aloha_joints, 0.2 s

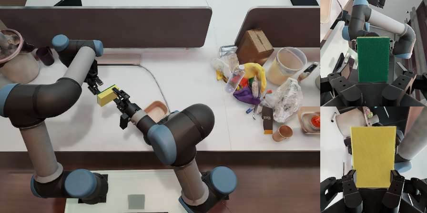R joints -145 -61 128 -247 -81 -75, 397 176 255, 73 69 0, 17 -19 97, 56. L joints -183 -57 80 -23 -137 75, 421 242 260, -72 -69 0, 18 -19 97, 85. Camera -135 -28 1206, 44 -1 -90, -3 -100 0
[-3.193, -0.996, 1.394, -0.399, -2.385, 1.309, 1.00, -2.533, -1.071, 2.238, -4.311, -1.419, -1.314, 0.66]

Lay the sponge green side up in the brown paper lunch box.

[-3.205, -1.016, 1.425, -0.410, -2.397, 1.309, 1.00, -2.532, -1.071, 2.239, -4.308, -1.420, -1.314, 0.47]
